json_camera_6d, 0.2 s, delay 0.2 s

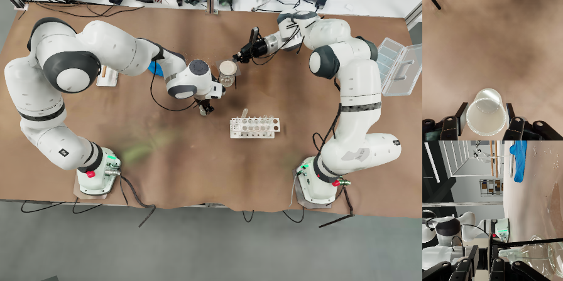R 123 -416 1143, -90 41 -16, -2 32 95, 23. L -36 -163 1145, 2 29 96, 64 73 -23, 52. Camera 1080, 2 -32 -95
{"right": {"position": [0.123, -0.416, 1.143], "rotation": [-0.441, -0.852, 0.283, -0.015, 0.323, 0.946], "gripper": 0.023}, "left": {"position": [-0.036, -0.163, 1.145], "rotation": [0.771, -0.616, 0.164, 0.637, 0.735, -0.235], "gripper": 0.052}}

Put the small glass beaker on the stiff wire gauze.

{"right": {"position": [0.132, -0.420, 1.145], "rotation": [-0.441, -0.852, 0.283, -0.016, 0.323, 0.946], "gripper": 0.036}, "left": {"position": [-0.036, -0.167, 1.136], "rotation": [0.770, -0.617, 0.164, 0.638, 0.734, -0.234], "gripper": 0.007}}
